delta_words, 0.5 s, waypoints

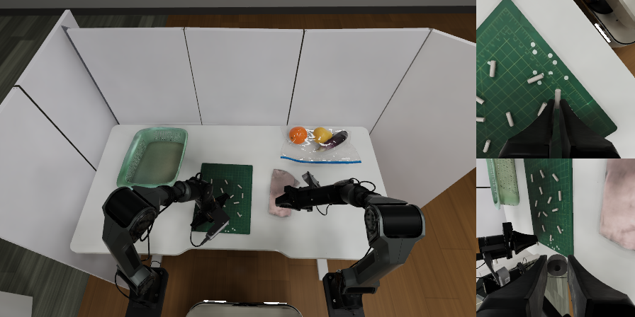R 129 873 384, -79 60 12, 59 80 -10, 21. L -102 947 350, 13 99 -6, -72 5 -69, 5. Camera 993, -2 84 54, 100 2 0

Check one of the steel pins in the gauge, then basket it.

R right 0 tipaway 0 close 21 L right 147 up 32 away 54 tipnear 4 ccw 6 tipright 27 close 5
